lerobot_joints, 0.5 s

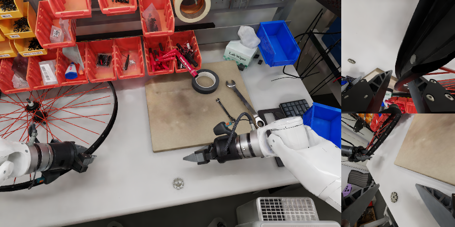R joints 11 -42 -29 -72 110 47 43, 502 -81 67, 7 82 -57, 47 -53 -71, 83. L joints -48 -35 64 -88 83 -34 35, 522 243 89, 35 -44 -83, 63 76 -15, 27. Camera 270 6 771, 49 -2 -87, -4 -100 0
{"right_j1.pos": 10.8, "right_j2.pos": -41.8, "right_j3.pos": -28.6, "right_j4.pos": -71.8, "right_j5.pos": 110.2, "right_j6.pos": 47.0, "right_j7.pos": 43.3, "right_grip.pos": 100, "left_j1.pos": -48.4, "left_j2.pos": -35.1, "left_j3.pos": 64.0, "left_j4.pos": -87.5, "left_j5.pos": 83.4, "left_j6.pos": -33.8, "left_j7.pos": 34.5, "left_grip.pos": 33}

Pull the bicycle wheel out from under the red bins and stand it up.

{"right_j1.pos": 10.8, "right_j2.pos": -41.8, "right_j3.pos": -28.6, "right_j4.pos": -71.8, "right_j5.pos": 110.2, "right_j6.pos": 47.0, "right_j7.pos": 43.3, "right_grip.pos": 100, "left_j1.pos": -48.3, "left_j2.pos": -35.3, "left_j3.pos": 63.9, "left_j4.pos": -87.5, "left_j5.pos": 83.2, "left_j6.pos": -34.0, "left_j7.pos": 34.1, "left_grip.pos": 0}
